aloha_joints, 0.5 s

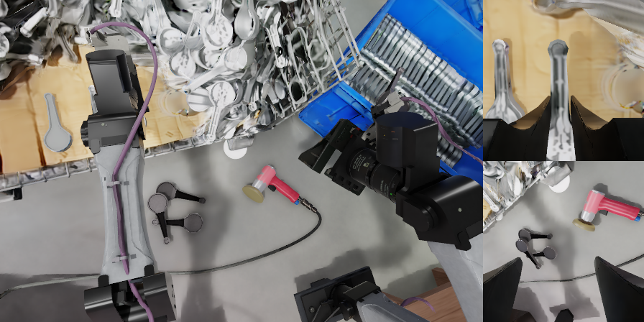R joints 5 84 86 -60 0 46, 341 -165 336, 52 4 -85, -55 -75 -37, 75. L joints -5 137 125 -35 -1 -2, 603 168 213, 68 -4 -73, -5 -100 1, 20. Camera 315 114 873, 12 -23 -97, -28 -94 19
[-0.090, 2.386, 2.174, -0.605, -0.023, -0.041, 0.23, 0.086, 1.472, 1.493, -1.044, 0.007, 0.798, 0.86]

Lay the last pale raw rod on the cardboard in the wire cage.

[-0.086, 2.475, 2.179, -0.551, -0.058, -0.069, 0.46, 0.367, 1.540, 1.375, -0.888, 0.216, 0.944, 0.95]
